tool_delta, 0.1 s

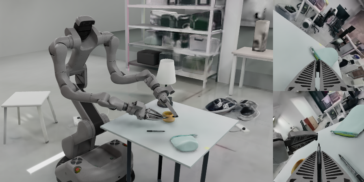R 163 763 1566, 95 31 0, -19 59 -78, 10. L 260 737 1553, 45 48 -75, -43 -62 -66, 11. Base. Camera 845, 0 34 94, 100 0 0

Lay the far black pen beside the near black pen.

R497505495498494487490 L500495490501499509489 B500500500
